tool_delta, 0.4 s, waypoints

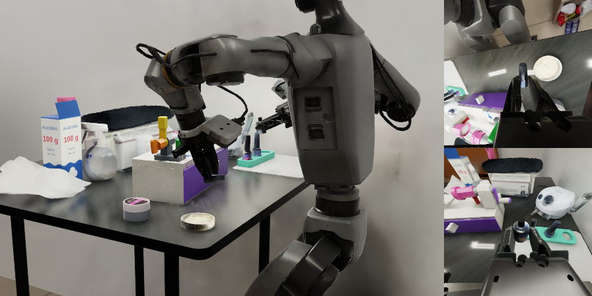R 103 221 1323, -84 45 31, 37 5 93, 25. L -19 247 945, 31 93 21, -56 35 -75, 14. Camera 340, 0 21 98, 100 -1 0

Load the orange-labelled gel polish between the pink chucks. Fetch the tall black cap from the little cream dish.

R534388554520508489475 L500459484552518448486
